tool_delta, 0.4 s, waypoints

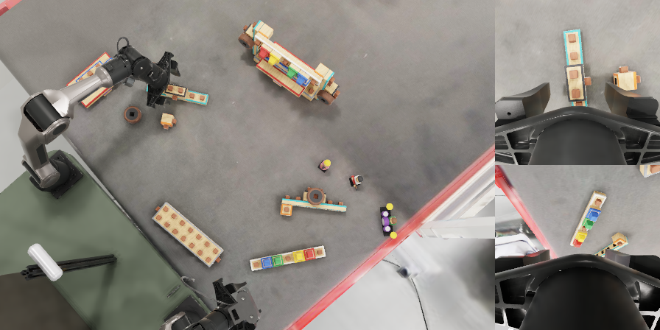R 3 1285 -162, 49 83 28, -49 -1 87, 71. L -226 1415 433, 29 96 -2, -32 8 -94, 81. Camera 1498, 0 99 14, 100 0 0

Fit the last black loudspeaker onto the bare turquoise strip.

R500500500500500500501 L491513495508473551501
